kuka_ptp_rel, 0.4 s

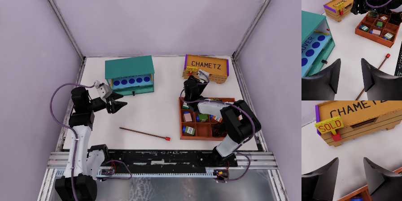R joints 27 96 45 28 49 27, 423 -212 127, 89 -38 -26, -43 -89 -15, 54. L joints 8 47 40 -16 68 21, 235 185 262, 48 -87 -14, -87 -49 1, 43. Camera -159 29 954, 49 3 -87, 1 -100 -2

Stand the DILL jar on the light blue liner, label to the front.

R: PTP_REL {A1 -0.64, A2 -3.20, A3 7.48, A4 -33.19, A5 -2.54, A6 24.28}
L: GRIP(43.9)
